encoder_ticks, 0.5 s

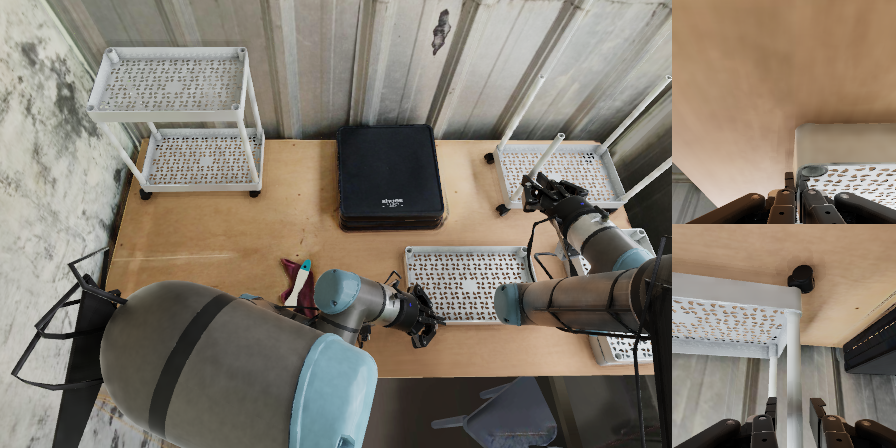R joints -92 -120 -134 49 99 -4, 599 -411 154, 90 13 -41, -15 99 -1, 30. L joints -114 -122 -131 6 47 -301, 330 -189 26, -2 -74 -67, 100 -3 0, 4. Camera 117 55 891, 47 -4 -88, -4 -100 2
1006,683,522,2607,3172,2000,30,749,665,552,2111,2579,-1376,4

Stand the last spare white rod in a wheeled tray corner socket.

1004,689,514,2610,3174,1999,30,749,665,552,2111,2579,-1376,0
